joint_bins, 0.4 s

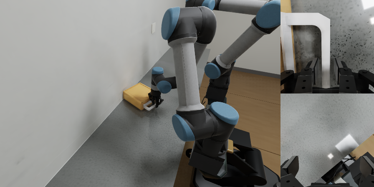R joints -205 -117 117 -89 -90 17, 323 -333 422, -2 1 -100, -67 -74 0, 85. L joints -230 -56 128 -162 -90 59, 398 59 40, 0 0 -100, -94 33 -1, 24. Camera 104 918 798, 35 -73 -59, -90 -44 0

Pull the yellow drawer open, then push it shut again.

128 128 128 128 128 128 255 128 115 128 141 128 128 72
